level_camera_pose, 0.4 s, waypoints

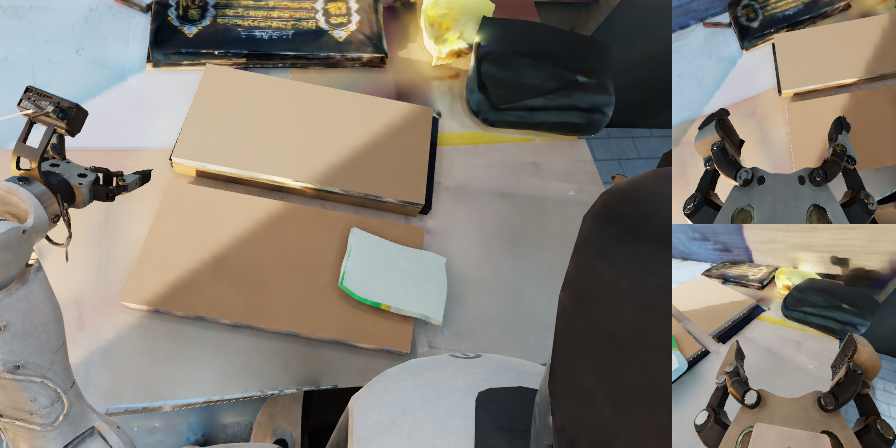R 625 613 399, -42 23 88, 90 0 43, 120. L -282 600 341, 23 58 78, 95 3 -30, 120. Camera 868, 10 92 38, 99 -11 0
R656653350458523588590500543120 L429650335523558578595503470120

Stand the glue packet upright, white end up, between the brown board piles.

R644657342442507581578475558108
